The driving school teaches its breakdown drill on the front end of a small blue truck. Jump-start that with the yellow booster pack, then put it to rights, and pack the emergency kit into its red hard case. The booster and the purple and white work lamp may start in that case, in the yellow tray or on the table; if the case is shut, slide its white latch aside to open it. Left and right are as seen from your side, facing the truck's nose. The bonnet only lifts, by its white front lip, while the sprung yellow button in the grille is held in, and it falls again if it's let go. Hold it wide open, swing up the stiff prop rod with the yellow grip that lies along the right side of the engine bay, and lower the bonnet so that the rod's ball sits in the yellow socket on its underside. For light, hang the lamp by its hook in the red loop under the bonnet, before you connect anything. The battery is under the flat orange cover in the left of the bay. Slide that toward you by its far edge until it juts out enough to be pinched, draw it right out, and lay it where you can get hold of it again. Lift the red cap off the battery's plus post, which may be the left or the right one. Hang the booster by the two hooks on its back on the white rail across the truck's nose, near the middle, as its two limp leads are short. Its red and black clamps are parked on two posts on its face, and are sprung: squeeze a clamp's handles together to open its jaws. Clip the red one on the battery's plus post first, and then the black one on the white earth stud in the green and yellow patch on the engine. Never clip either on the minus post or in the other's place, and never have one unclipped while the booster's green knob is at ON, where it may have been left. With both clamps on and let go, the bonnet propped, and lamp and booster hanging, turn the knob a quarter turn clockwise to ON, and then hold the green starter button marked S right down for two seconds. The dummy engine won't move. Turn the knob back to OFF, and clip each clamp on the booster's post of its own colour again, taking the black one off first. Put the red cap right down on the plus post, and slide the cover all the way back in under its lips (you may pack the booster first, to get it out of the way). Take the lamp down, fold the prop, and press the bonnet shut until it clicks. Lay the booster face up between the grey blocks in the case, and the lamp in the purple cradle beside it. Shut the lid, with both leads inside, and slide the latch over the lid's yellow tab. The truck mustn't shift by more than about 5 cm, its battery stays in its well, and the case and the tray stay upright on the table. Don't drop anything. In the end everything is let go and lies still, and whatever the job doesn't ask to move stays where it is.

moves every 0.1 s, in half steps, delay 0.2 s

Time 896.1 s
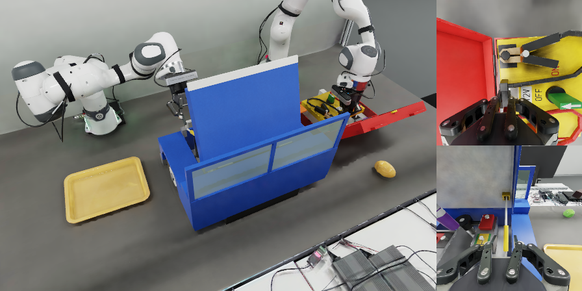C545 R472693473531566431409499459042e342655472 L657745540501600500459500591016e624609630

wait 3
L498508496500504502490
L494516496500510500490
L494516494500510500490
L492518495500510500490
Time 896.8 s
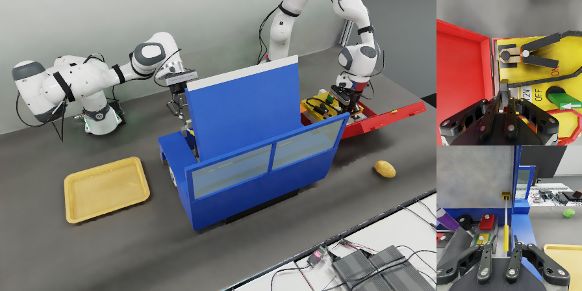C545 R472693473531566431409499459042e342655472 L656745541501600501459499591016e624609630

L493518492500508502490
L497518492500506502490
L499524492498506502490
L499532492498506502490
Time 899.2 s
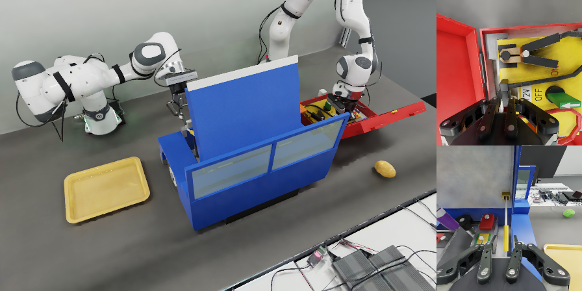C545 R472693473531566431409499459042e342655472 L656758541501600502463499593016e630614626

L495510492
L495510492498500502516
L495510492498500502516
L495510492498500502516
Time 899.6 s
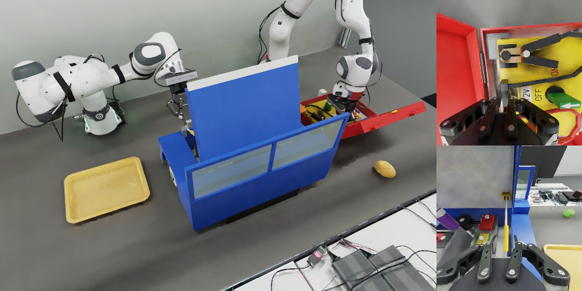C545 R472693473531566431409499459042e342655472 L656758541501600502463499593016e630615626

L494510494498500502510
L494508496
L496506496
hold
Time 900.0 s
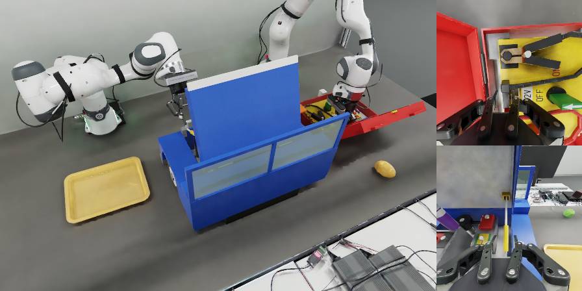C545 R472693473531566431409499459042e342655472 L656759541500600502463499593032e631615626

hold
L500496498
L502496498
L502496498
L500482498
L500466498
L500436498
L500408498
L500380500
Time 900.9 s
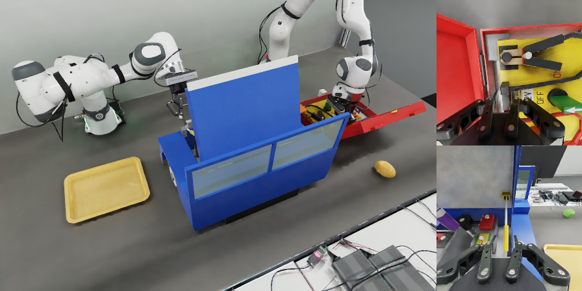C545 R472693473531566431409499459042e342655472 L655759540500600501463499593032e631615626

L502364502
L485366515505494492500
L461384541513484489500
L428402555519472487500
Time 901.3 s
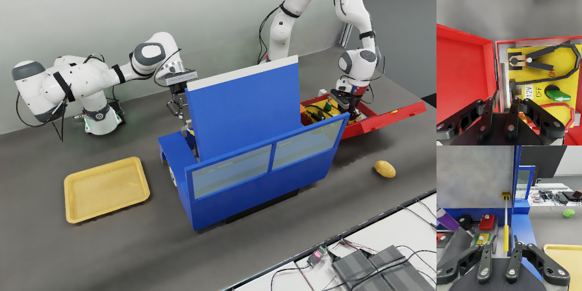C545 R472693473531566431409499459042e342655472 L656746535500600498462502592032e626611629

L406412562523462482500
L391420572525456478500
L385422574524452476500
L385422578524452472500
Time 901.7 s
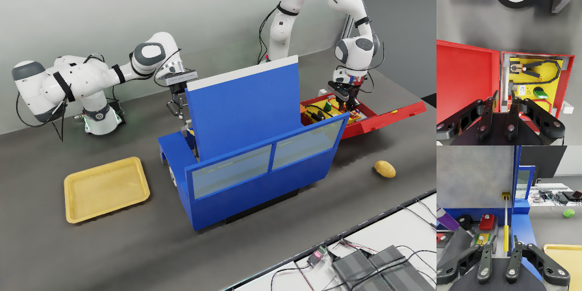C545 R472693473531566431409499459042e342655472 L648732535507600503450501587032e614604631

L387422580522452470500
L397430579520458471500
L407438576518464471500
L419448574518468475500
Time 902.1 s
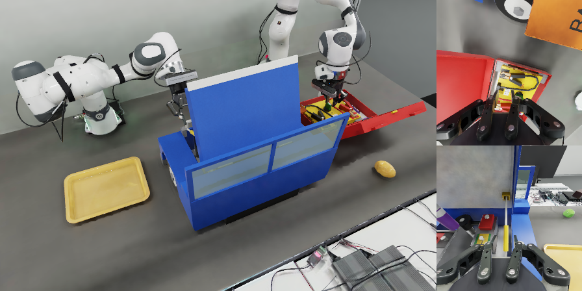C545 R472693473531566431409499459042e342655472 L631721538518597514432502573032e599600633

L421452571516470475500
L420454567516472475500
L420452562514474473500
L418452560514478469500
